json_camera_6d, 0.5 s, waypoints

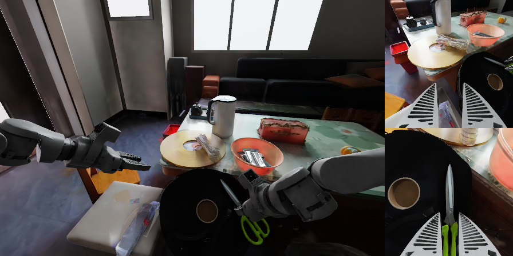R 192 304 594, -9 53 84, 87 -37 32, 39. L -191 134 590, 52 32 79, 73 31 -61, 56. Base. Camera 531, 0 -89 -45
{"right": {"position": [0.192, 0.304, 0.594], "rotation": [-0.482, -0.763, 0.431, 0.872, -0.369, 0.321], "gripper": 0.039}, "left": {"position": [-0.191, 0.134, 0.590], "rotation": [0.446, -0.892, 0.070, 0.726, 0.315, -0.611], "gripper": 0.056}, "base": [0.000, 0.000, 0.000]}

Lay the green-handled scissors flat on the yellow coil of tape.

{"right": {"position": [0.192, 0.306, 0.598], "rotation": [-0.477, -0.760, 0.442, 0.875, -0.365, 0.318], "gripper": 0.035}, "left": {"position": [-0.191, 0.135, 0.591], "rotation": [0.445, -0.893, 0.071, 0.726, 0.314, -0.612], "gripper": 0.058}, "base": [0.000, 0.000, 0.000]}
